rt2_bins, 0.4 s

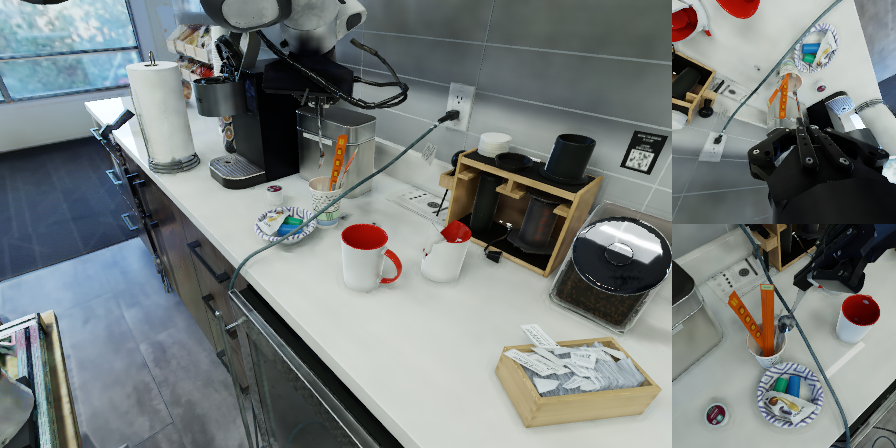R 673 1 312, 40 43 -81, -69 73 5, 4. Camera 249 -593 507, 52 66 -54, 79 -61 0

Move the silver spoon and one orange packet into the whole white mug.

0 123 82 126 136 140 109 254
